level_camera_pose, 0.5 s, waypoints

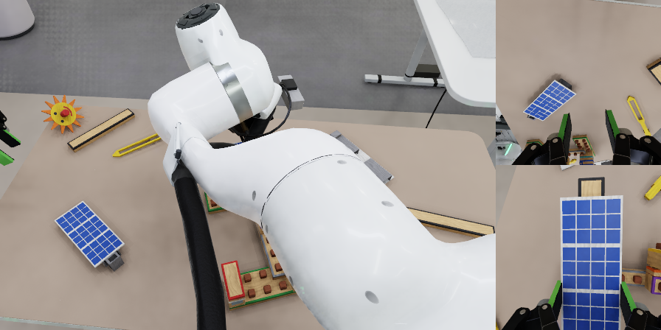R 18 600 529, 27 96 9, 30 1 -95, 72. L -486 565 503, 36 93 1, -11 3 99, 48. Camera 738, 0 77 64, 100 0 0
R505650382527596509530501405072 L379641376536593501489503599048

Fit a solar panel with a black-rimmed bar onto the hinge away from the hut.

R503655383527596506525499403032 L379649389530595508463504593048
